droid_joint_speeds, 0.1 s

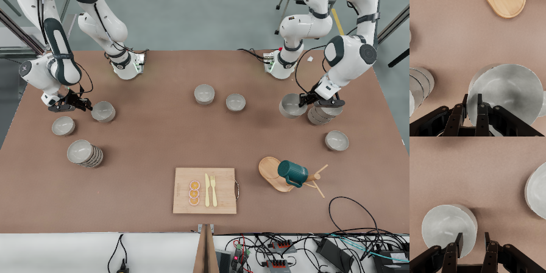R joints -19 -6 -9 -157 10 146 -38, 338 -687 95, -3 13 -99, 3 -99 -13, 41. L joints 0 -23 0 -151 -9 127 3, 387 506 217, -2 -14 -99, 4 -99 14, 19. Camera 875 6 1047, -35 0 -94, 0 100 0

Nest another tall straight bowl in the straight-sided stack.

[0.00, 0.00, 0.01, 0.00, 0.00, 0.00, 0.01, 0.54, 0.17, -0.03, 0.22, 0.06, 0.14, -0.12, 0.27, 1.00]
